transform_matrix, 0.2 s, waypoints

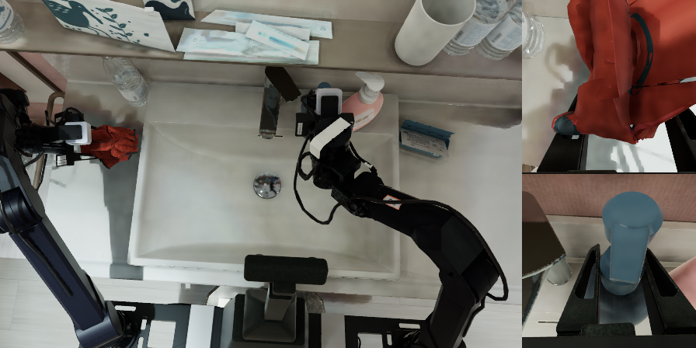R 464 -71 223, 93 6 -37, 7 -100 2, 29. L 375 409 94, 20 -57 -80, -98 -12 -15, 50. Camera 143 25 979, 21 1 -98, 6 -100 0
right matrix: 0.365 0.070 0.928 0.464 0.040 -0.997 0.060 -0.071 0.930 0.015 -0.367 0.223; gripper: 0.029
left matrix: 0.012 -0.980 0.196 0.375 -0.812 -0.124 -0.571 0.409 0.584 -0.153 -0.797 0.094; gripper: 0.050

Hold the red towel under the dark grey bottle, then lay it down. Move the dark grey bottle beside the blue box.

right matrix: 0.344 0.065 0.937 0.439 0.014 -0.998 0.064 -0.073 0.939 -0.009 -0.344 0.232; gripper: 0.000
left matrix: 0.062 -0.956 0.286 0.365 -0.807 -0.217 -0.549 0.405 0.588 -0.197 -0.785 0.126; gripper: 0.012
